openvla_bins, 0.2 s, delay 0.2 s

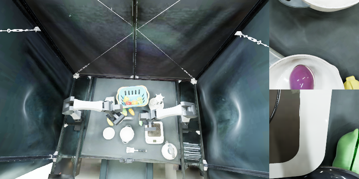R 94 225 1306, -17 32 93, -98 1 -19, 23. L -181 225 1256, 19 58 79, -70 64 -30, 47. Camera 1331, 0 -39 -92

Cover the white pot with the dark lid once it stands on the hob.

132 123 119 128 132 127 0 134 126 126 124 134 135 161
